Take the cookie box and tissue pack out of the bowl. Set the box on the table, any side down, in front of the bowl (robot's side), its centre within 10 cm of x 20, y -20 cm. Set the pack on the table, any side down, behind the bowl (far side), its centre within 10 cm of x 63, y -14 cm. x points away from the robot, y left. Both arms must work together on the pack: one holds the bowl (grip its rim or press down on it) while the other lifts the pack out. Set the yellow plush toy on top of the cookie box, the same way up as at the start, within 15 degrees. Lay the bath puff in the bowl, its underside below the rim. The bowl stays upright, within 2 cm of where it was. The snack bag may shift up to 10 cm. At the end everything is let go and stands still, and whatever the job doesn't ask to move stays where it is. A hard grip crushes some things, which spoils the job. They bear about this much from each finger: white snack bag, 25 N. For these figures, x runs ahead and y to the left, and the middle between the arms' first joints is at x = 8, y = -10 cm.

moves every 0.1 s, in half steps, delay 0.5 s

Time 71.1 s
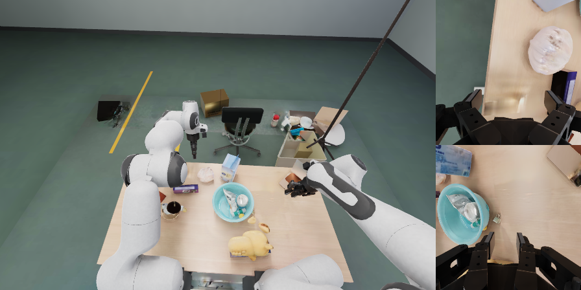C551 R588711345458591506590542487031e591604235 L469739421503593462510462408085e448639333

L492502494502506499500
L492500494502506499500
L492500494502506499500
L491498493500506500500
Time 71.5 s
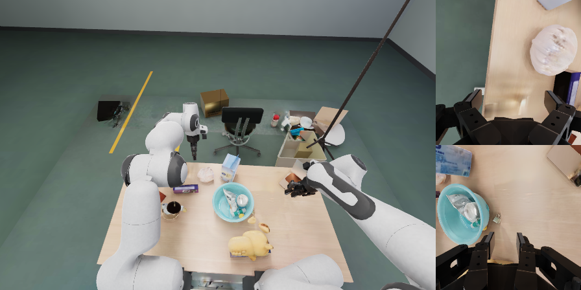C551 R588711345458591506590542487031e591604235 L469742420503593462510462408085e448639333

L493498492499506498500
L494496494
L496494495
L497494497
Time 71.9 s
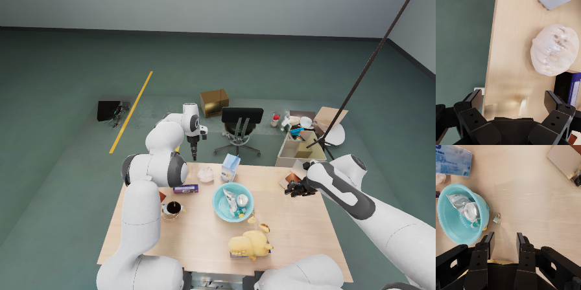C551 R588711345458591506590542487031e591604235 L469742420503593463509463408085e448639333

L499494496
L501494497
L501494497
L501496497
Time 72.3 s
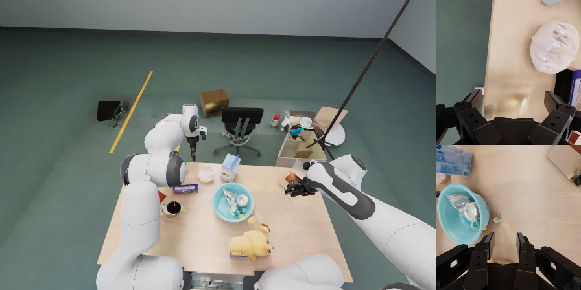C551 R588711345458591506590542487031e591604235 L468743419503593462507462408085e447639333

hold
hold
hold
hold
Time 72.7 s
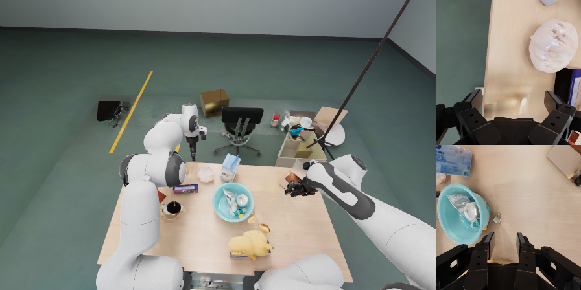C551 R588711345458591506590542487031e591604235 L468742419503593462507462408085e447638333

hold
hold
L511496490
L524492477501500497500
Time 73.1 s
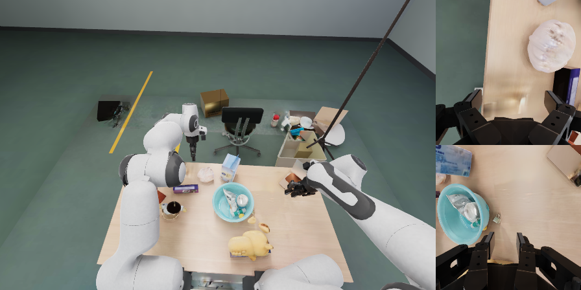C551 R588711345458591506590542487031e591604235 L468742419503593462506462408085e447637332

L544488455501500496500
L557484438500500494500
L550484442500500494500
L548488443500496494500
L543494449499494492500
L543498453499492492500
L535500467497492492500
L532500472498492494500
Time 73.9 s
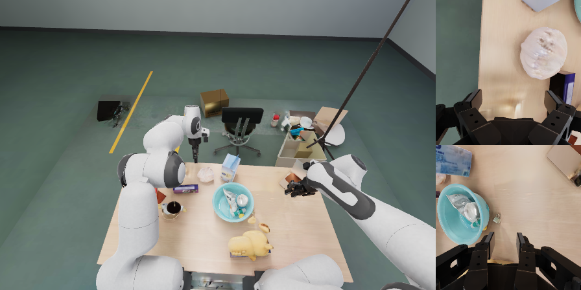C551 R588711345458591506590542487031e591604235 L472741414503593463503463407085e448634330

L530500477498492494500
L531500481500492494500
L531500481500492494500
L528498484498490494500
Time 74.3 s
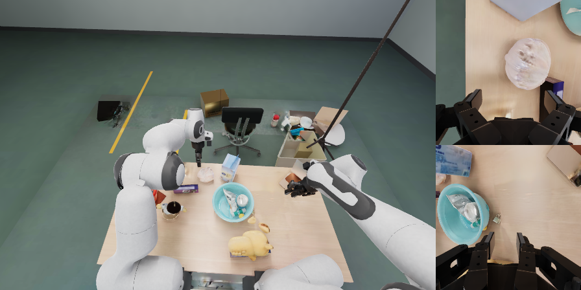C551 R588711345458591506590542487031e591604235 L477741407504593463501463407085e448628326

L528498484498490494500
L528498484498490494500
L529498486498490494500
L526496489498492494500
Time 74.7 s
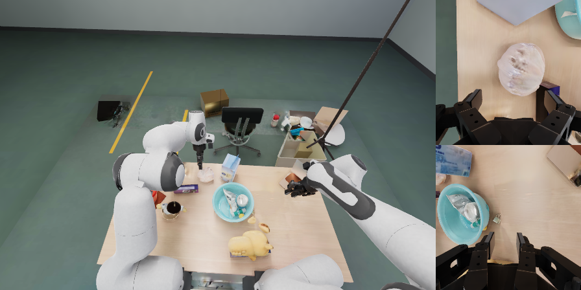C551 R588711345458591506590542487031e591604235 L480742404505593463500463407085e448626325

L521494493499492496500
L518494498499490496500
L516494498499490496500
L517494500499490496500
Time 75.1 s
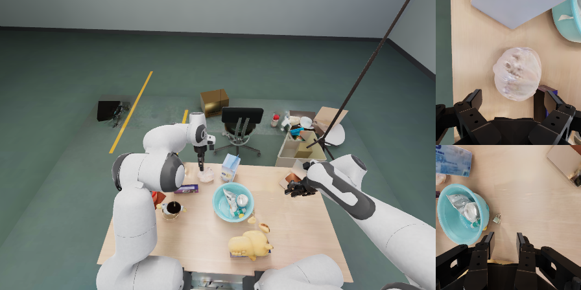C551 R588711345458591506590542487031e591604235 L482742402506593463499463407085e449625324

L517494500499490496500
L513494500499492498500
L508496499
hold
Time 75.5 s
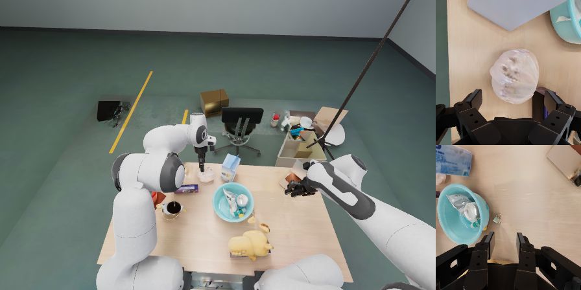C551 R588711345458591506590542487031e591604235 L482742401506593463499463407085e449625324

hold
hold
hold
hold
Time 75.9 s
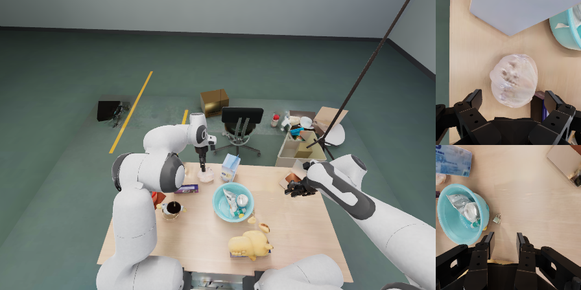C551 R588711345458591506590542487031e591604235 L484742401509592463502462407085e449625323

hold
hold
hold
L503510497501508496500
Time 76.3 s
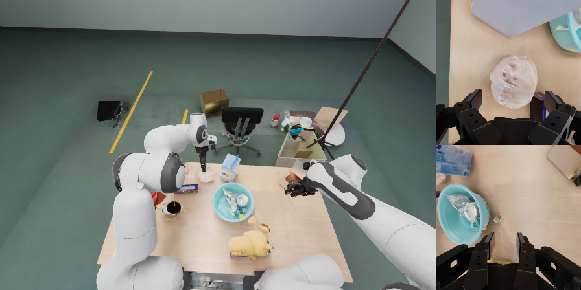C551 R588711345458591506590542487031e591604235 L484742401509592463503462407085e449625323

L508522493500514494500
L511532488500520489500
L512542485500522489500
L512548485499518490500
L512554485499514492500
L511552490498510494500
L510548492498508494500
L509544497498506494500
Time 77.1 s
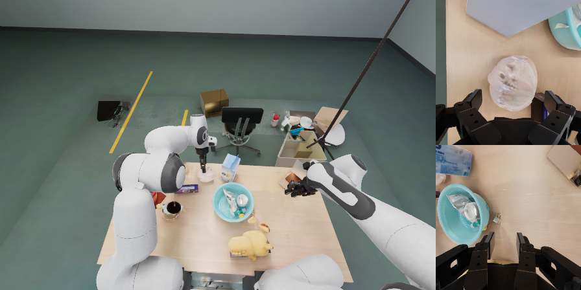C551 R588711345458591506590542487031e591604235 L485744399509592463498463407085e450625323

L510540499501506496500
L510538499501506496500
L509538497499506496500
L508532499498506494500
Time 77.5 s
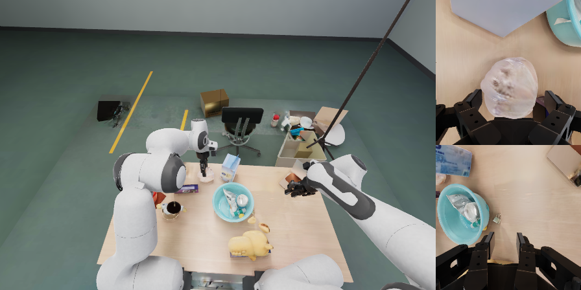C551 R588711345458591506590542487031e591604235 L486750396509592462494462408085e450625324

L508526504498506494500
L507520508498506494500
L508516510501506496500
L508516510501506496460
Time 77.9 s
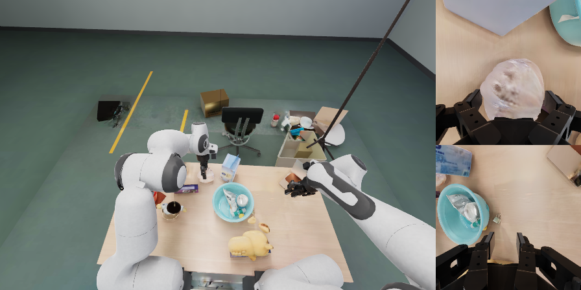C551 R588711345458591506590542487031e591604235 L486753394509592462494463407085e450626324

L507516508501506496460
L507514508499506496460
L506516506499504496460
L506514506499504496460
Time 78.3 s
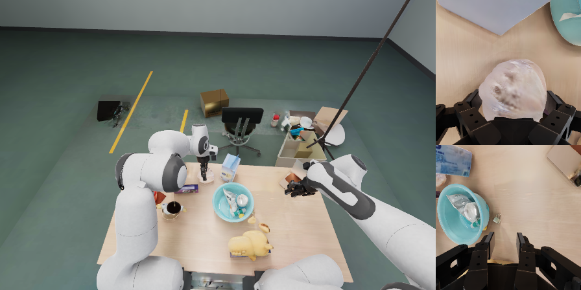C551 R588711345458591506590542487031e591604235 L486755393509592462494463407085e450626325

L506514506499502496460
L505512507
L505512507
L505512507
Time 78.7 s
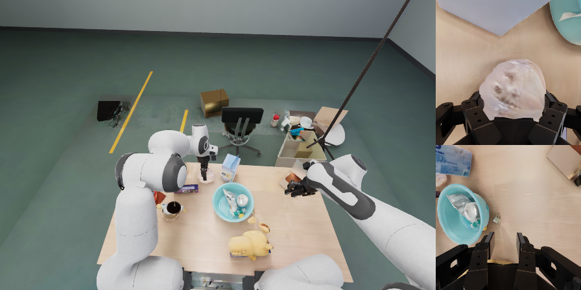C551 R588711345458591506590542487031e591604235 L486755394509592462492463407072e450627325

L505512507
L503490508
L502468506
L499436504
L496406501
L497382484500498500490
L498366469501496502490
L505378441508490506490
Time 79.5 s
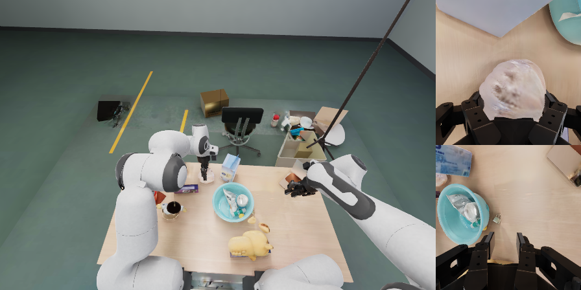C551 R588711345458591506590542487031e591604235 L487755394509592463491463407072e450626325

L511398416512482509490
L512418396515478512490
L515438387517476513490
L516448384520474514490
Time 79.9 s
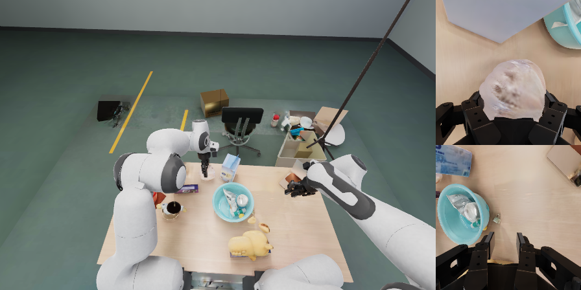C551 R588711345458591506590542487031e591604235 L488745396510592463490464407072e450623321

L518452383520474514490
L509460410515480512490
L512466413514480510490
L516470414516476509490
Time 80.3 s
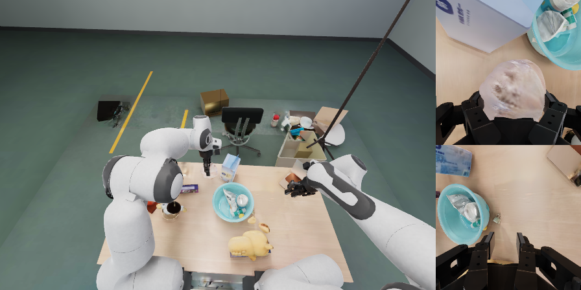C551 R588711345458591506590542487031e591604235 L492734389511594468495469405072e450614311

L526476406519474510490
L517478422516480509490
L521478416516480509490
L523480415519478510490
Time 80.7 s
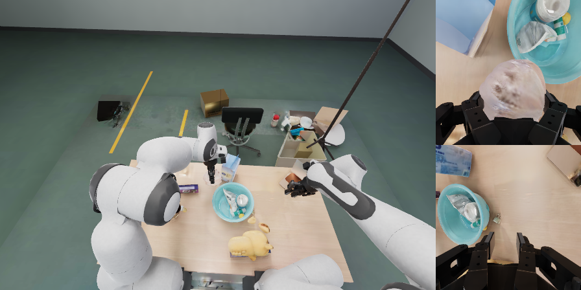C551 R588711345458591506590542487031e591604235 L497729376508597477505476403072e451606297

L528482410520476510490
L516482426516482509490
L514490425517482511490
L514496425519478512490
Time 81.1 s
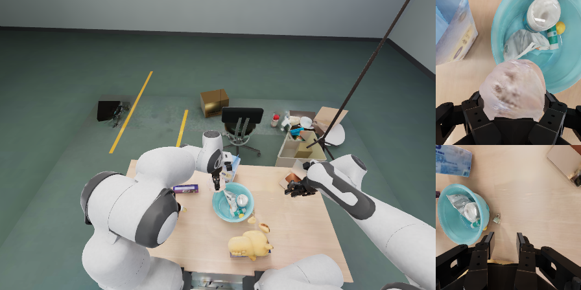C551 R588711345458591506590542487031e591604235 L503728365506599485514484402072e452602286

L509500435519480512490
L503518444516486509490
L495530457512492509490
L486528473509494507490
